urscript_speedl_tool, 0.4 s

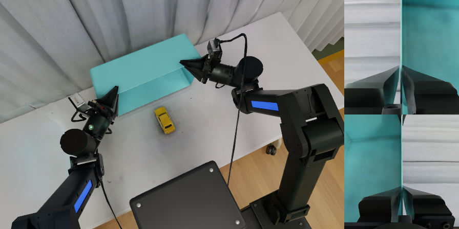R 34 589 348, -96 -3 29, 3 -100 -2, 3. L -157 586 261, 39 -2 92, -2 100 3, 3. Camera 844, 0 95 31, 100 0 0

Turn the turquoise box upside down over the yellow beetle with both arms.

speedl(in_tool([0.010, -0.068, -0.009, -0.02, 0.01, -0.03]), a=5) # right
rq_move(255) # right
speedl(in_tool([0.010, 0.068, -0.008, 0.02, 0.00, 0.01]), a=5) # left
rq_move(255) # left
